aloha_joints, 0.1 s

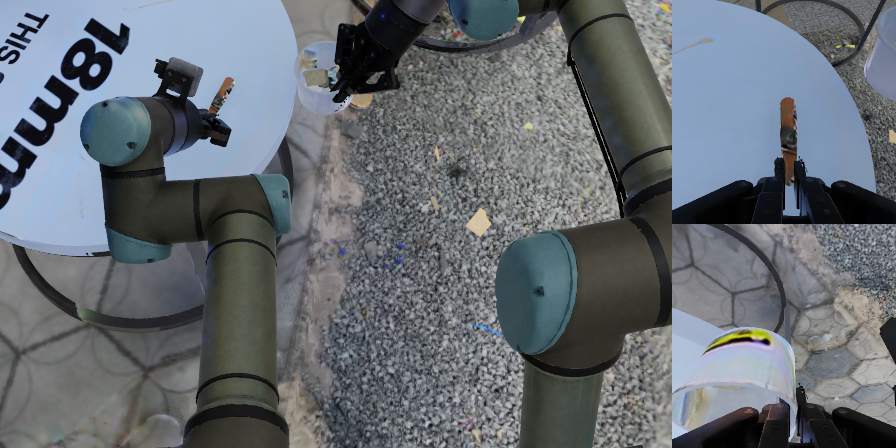R joints 90 -60 64 -76 -52 -118, 634 45 584, -25 61 -75, -93 -38 0, 7. L joints 83 -82 107 -146 -103 205, 639 247 565, 48 -29 -83, -56 -83 -3, 10. Camera 2 173 1655, 37 -7 -93, -19 -98 0
[1.448, -1.438, 1.860, -2.557, -1.801, 3.570, 0.11, 1.566, -1.046, 1.115, -1.332, -0.913, -2.052, 0.08]

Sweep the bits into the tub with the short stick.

[1.460, -1.444, 1.868, -2.562, -1.793, 3.556, 0.00, 1.586, -1.021, 1.081, -1.338, -0.906, -2.028, 0.00]
